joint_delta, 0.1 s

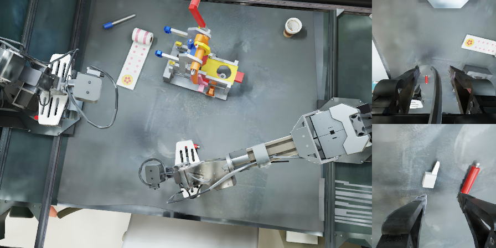R joints 21 38 -21 -9 78 12, -151 4 45, 17 -2 -98, 96 22 17, 43. L joints -17 -40 30 3 86 -17, -43 286 248, -2 -23 -97, 100 -1 -1, 48. Camera -196 22 919, 19 1 -98, 9 -100 1

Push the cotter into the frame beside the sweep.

R491482520528475532501 L517509498508500503501
